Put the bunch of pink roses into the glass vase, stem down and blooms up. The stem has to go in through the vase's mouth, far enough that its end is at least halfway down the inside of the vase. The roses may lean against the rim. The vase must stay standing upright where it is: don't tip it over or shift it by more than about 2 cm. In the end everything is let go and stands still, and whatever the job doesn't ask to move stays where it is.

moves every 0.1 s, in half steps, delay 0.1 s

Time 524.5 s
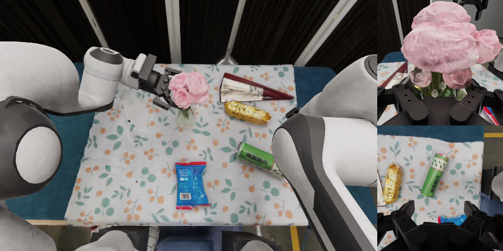C568 R568644291502600498492498400085e556557174 L502662343592527473472501404085e431568269

L423474519
L412470523
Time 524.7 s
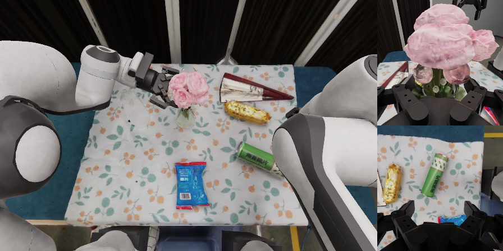C568 R568644291502600498492498400085e556557174 L497660344592528473471502404085e430568269

L416470521
L428474518
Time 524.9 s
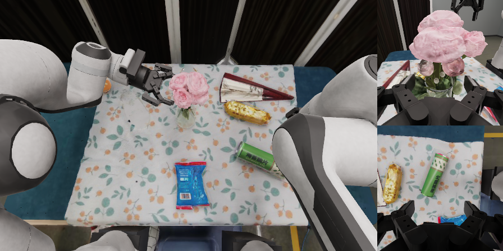C568 R568644291502600498492498400085e556557174 L490658346592528473472502404085e428568269

L443480515
L457484510
